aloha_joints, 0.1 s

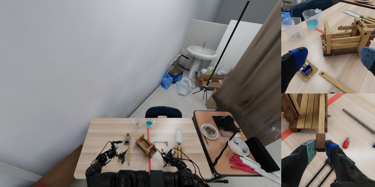R joints -5 45 -36 83 25 17 7, 259 -116 80, 59 62 -52, 72 -69 0, 13. L joints -17 -71 59 70 -34 -35 -51, 283 218 187, 60 -78 -20, -79 -61 -1, 79. Camera -109 75 1221, 70 2 -71, 3 -100 1
[-0.292, -1.240, 1.036, 1.219, -0.596, -0.609, -0.887, 0.85, -0.093, 0.787, -0.622, 1.452, 0.435, 0.304, 0.124, 0.14]

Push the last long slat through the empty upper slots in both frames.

[-0.292, -1.240, 1.036, 1.219, -0.596, -0.609, -0.887, 0.86, -0.054, 0.755, -0.634, 1.437, 0.426, 0.306, 0.096, 0.00]
